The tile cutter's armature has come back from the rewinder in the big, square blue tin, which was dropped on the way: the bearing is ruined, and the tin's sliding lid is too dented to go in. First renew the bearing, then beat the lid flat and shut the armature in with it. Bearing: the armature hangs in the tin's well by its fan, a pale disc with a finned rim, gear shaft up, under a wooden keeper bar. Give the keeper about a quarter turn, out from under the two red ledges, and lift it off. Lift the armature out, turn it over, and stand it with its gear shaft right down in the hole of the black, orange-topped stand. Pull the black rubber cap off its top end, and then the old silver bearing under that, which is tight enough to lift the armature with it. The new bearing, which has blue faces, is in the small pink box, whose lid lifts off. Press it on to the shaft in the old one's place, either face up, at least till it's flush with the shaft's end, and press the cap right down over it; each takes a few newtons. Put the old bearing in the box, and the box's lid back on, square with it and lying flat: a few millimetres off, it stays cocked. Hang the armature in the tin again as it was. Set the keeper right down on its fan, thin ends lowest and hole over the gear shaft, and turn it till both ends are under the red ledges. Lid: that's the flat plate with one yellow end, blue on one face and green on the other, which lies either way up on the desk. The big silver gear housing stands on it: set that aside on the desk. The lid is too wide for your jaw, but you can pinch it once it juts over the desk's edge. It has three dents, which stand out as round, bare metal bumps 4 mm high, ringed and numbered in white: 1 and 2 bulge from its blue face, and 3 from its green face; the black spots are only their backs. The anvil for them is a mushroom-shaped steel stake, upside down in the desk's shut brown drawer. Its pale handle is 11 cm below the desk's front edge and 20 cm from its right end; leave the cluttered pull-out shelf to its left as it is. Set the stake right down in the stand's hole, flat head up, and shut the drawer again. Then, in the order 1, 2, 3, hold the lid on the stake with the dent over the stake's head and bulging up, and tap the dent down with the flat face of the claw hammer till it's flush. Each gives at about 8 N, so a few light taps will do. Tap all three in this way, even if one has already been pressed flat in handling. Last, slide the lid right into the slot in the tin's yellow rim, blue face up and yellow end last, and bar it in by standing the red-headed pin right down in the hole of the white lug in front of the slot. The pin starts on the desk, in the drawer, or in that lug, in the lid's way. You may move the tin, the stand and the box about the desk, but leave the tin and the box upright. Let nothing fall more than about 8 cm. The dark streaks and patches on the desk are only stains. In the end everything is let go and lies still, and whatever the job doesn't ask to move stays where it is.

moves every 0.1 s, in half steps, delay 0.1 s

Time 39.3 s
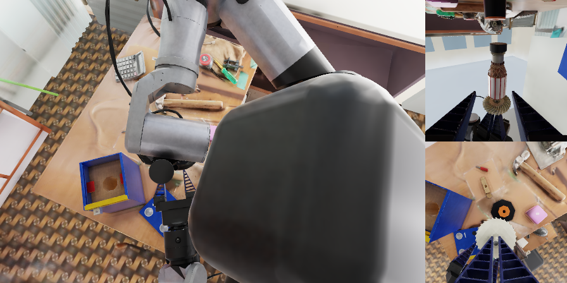C572 R468658298476593529579501562010e499573340 L470676287487500599401500487060e467638167

R507504503
hold
hold
hold
